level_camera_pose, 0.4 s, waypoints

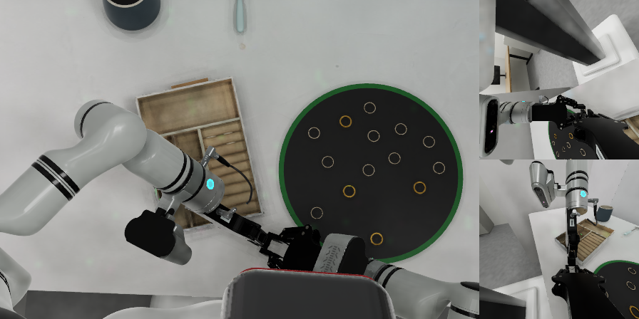R 49 1015 77, -65 70 31, 43 1 90, 18. L 29 1007 85, 62 72 -30, -65 69 32, 10. Camera 1067, 0 98 20, 100 0 0
R512754269435570531543501590018 L507752271562572470435569532010

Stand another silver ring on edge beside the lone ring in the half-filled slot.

R512754269435570531543501590014 L507752271562572470435569532000
